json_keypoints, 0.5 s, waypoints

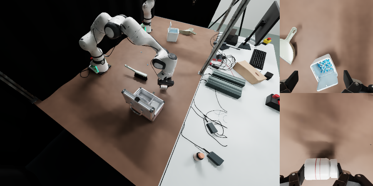R 715 -439 42, 0 0 -100, -93 -36 0, 64. L 589 499 461, 1 3 -100, -1 -100 -3, 90. Camera 860 -1142 870, -30 51 -81, 86 51 1
{"right": {"points": [715.2, -439.8, 162.1, 753.7, -424.3, 42.0, 675.6, -454.2, 42.2]}, "left": {"points": [587.8, 495.7, 580.7, 588.2, 444.3, 459.1, 589.4, 554.2, 462.4]}}

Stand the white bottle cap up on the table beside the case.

{"right": {"points": [718.0, -435.6, 148.7, 738.3, -427.3, 28.7, 697.7, -442.7, 28.7]}}
